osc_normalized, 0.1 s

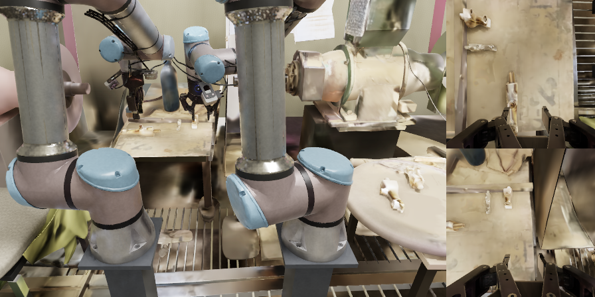R 491 65 121, 27 1 -96, -4 -100 -2, 49. L 556 312 107, 0 1 -100, -100 1 0, 55. Camera -564 -15 565, 88 0 -48, 0 -100 -1

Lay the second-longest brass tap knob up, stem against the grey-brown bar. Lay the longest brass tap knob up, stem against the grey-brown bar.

[-0.143, -0.111, 0.037, 0.004, 0.020, -0.013, -0.12, 0.000, -0.001, -0.008, 0.000, 0.000, 0.000, -0.26]
